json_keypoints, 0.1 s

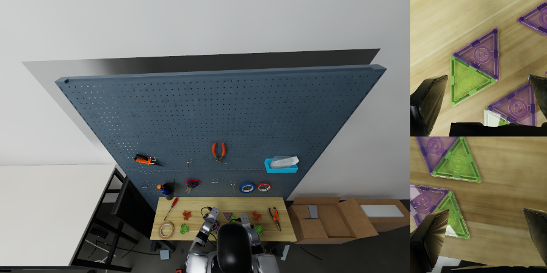R 231 -120 54, 47 12 -87, 19 -98 -4, 74. L 279 73 50, 46 -18 -87, -49 -87 -7, 81. Camera -51 79 1237, 69 5 -73, 3 -100 -4
{"right": {"points": [174.4, -134.8, 158.4, 221.9, -73.9, 55.2, 239.9, -166.2, 51.9]}, "left": {"points": [224.2, 95.3, 154.1, 254.5, 29.6, 45.9, 303.3, 117.3, 53.2]}}

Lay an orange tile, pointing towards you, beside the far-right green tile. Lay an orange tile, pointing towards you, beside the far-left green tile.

{"right": {"points": [187.8, -149.0, 160.3, 241.6, -96.0, 55.6, 244.2, -191.0, 52.1]}, "left": {"points": [231.6, 122.8, 161.5, 273.7, 61.4, 54.5, 304.5, 158.3, 59.3]}}
